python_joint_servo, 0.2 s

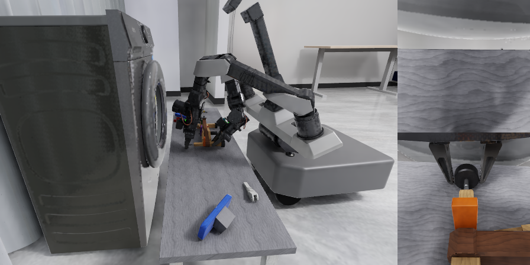R joints 68 157 -97 -5 -64 49, 258 85 329, 70 -11 -70, -8 -99 8, 19. L joints -35 137 -86 4 14 -24, 387 74 323, 23 -10 -97, -8 -99 8, 33. Camera 451 1023 770, -12 -92 -37, -99 13 -1
right.servo_j([1.187, 2.743, -1.700, -0.081, -1.113, 0.858])
right.gripper.move(0.019)
left.servo_j([-0.608, 2.383, -1.503, 0.078, 0.239, -0.421])
left.gripper.move(0.033)

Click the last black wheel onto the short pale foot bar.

right.gripper.move(0.000)
left.servo_j([-0.616, 2.369, -1.459, 0.046, 0.239, -0.428])
left.gripper.move(0.000)
